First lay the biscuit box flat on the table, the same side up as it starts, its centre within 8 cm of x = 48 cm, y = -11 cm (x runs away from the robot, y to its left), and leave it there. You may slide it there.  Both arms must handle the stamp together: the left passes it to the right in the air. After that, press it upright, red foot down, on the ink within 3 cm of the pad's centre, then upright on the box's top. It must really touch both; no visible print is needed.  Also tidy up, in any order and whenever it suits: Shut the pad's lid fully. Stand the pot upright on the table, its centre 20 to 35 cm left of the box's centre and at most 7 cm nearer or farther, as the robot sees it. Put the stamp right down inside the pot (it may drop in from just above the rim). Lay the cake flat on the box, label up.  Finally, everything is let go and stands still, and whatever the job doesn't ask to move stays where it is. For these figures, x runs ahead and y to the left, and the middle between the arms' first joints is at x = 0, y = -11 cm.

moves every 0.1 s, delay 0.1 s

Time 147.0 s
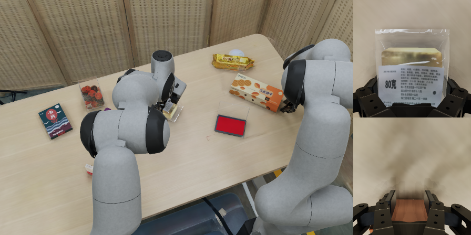C558 R618799455470594516452500412040e593657377 L488801453500600500456500410078e469676355

R498499496
R499500496
R499500498
hold
hold
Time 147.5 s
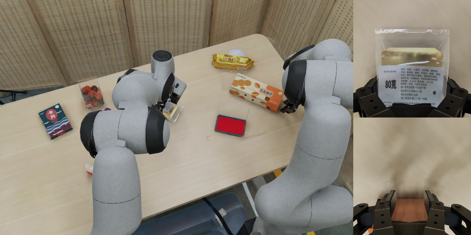C558 R618799454470594516452500412040e593656376 L488801453500600500456500410078e469676354

hold
R496501503 L500485499
R492501506 L500470499
R489501514500496500500 L500455498
R488500521500493500500 L500442497
R491500524499492499500 L500442494
R489502531498487499500 L498442486498499499490
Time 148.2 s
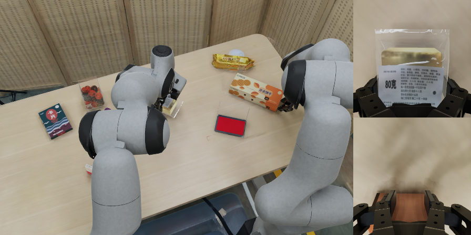C558 R614798457469593517456501410040e592657377 L488791456499600502456502410078e469672352

R486506537498484499500 L495445479497497499490
R489510531497487499500 L496460478497497498490
R486513534497485499500 L494470474497489497490
R483515535496483498500 L492478471497481497490
R478515538496481498500 L489484467497475496490
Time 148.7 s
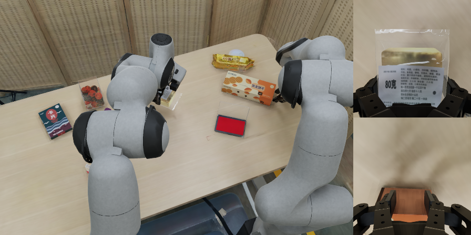C558 R608796467466593512471502404040e591660380 L486779453497600503464502407078e469664346

R475514541497480498500 L487485464497473496490
R472514541497479498500 L486486463498472496490
R471514539497479498500 L485487462499472497490
R469514537497479498500 L486487461499472497490
R468515535497479498500 L486488460500471497490
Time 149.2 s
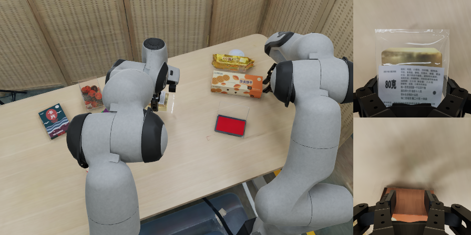C558 R597795481464593504495502400040e589667387 L479778444497600500498500400078e468658340

R466515531497480497500 L487488460500471497490
R465515529497480497500 L488488461500471497490
R463514524497481497500 L488488461500471497490
R461514521497482497500 L489488462500471497490
R460514517497483497500 L489488462500471497490
